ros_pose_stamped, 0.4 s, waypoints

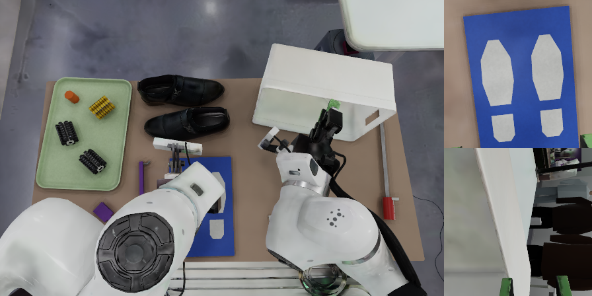R 525 -246 276, 89 -41 -21, 17 -11 98, 36. L 334 78 255, 17 0 -98, 0 -100 0, 82. Camera 305 3 847, 23 -1 -97, -2 -100 0
right_pose: {position: {x: 0.5254, y: -0.2464, z: 0.2761}, orientation: {x: 0.660, y: 0.409, z: 0.348, w: 0.525}}
right_gripper: {position: 0.0359}
left_pose: {position: {x: 0.3336, y: 0.0776, z: 0.2548}, orientation: {x: 0.996, y: 0.001, z: 0.087, w: 0.000}}
left_gripper: {position: 0.0821}

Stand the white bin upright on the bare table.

right_pose: {position: {x: 0.5328, y: -0.2502, z: 0.2438}, orientation: {x: 0.620, y: 0.426, z: 0.359, w: 0.553}}
left_pose: {position: {x: 0.3335, y: 0.0776, z: 0.2546}, orientation: {x: 0.996, y: 0.001, z: 0.088, w: 0.000}}
